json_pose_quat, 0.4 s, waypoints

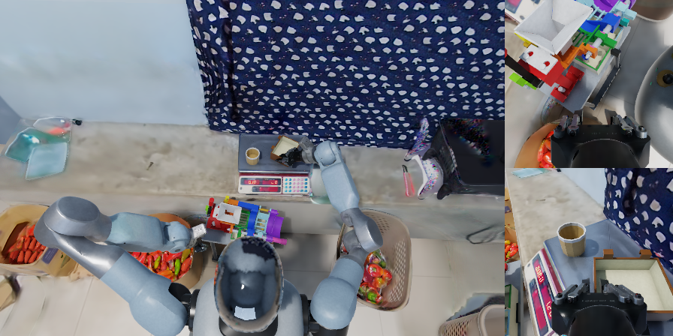R 705 -99 129, 34 63 -70, 88 -47 1, 18. L 309 206 66, 26 -19 -95, -90 -41 -17, 42. Camera -88 -12 1334, 52 2 -85, 4 -100 0
{"right": {"position": [0.705, -0.099, 0.129], "rotation": [0.197, -0.790, -0.477, -0.331], "gripper": 0.018}, "left": {"position": [0.309, 0.206, 0.066], "rotation": [0.006, 0.824, -0.542, 0.165], "gripper": 0.042}}

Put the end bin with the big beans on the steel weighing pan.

{"right": {"position": [0.676, -0.130, 0.171], "rotation": [0.200, -0.788, -0.480, -0.330], "gripper": 0.019}, "left": {"position": [0.310, 0.206, 0.066], "rotation": [0.008, 0.823, -0.541, 0.170]}}
